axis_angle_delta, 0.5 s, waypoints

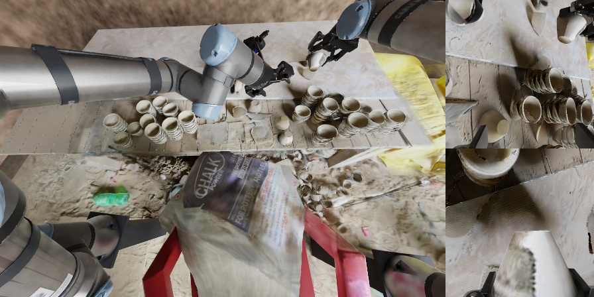R 804 -281 132, 15 23 -96, 19 95 25, 75. L 570 -88 188, 38 -62 -69, 1 -74 67, 88. Camera 138 39 584, 40 10 -91, 11 -99 -6

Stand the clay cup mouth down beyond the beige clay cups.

right position: -0.3 0.2 3.1; rotation: 0.24 0.22 -0.95 16.4; gripper: 3.5
left position: 0.1 0.7 3.8; rotation: -0.88 -0.09 0.47 13.2
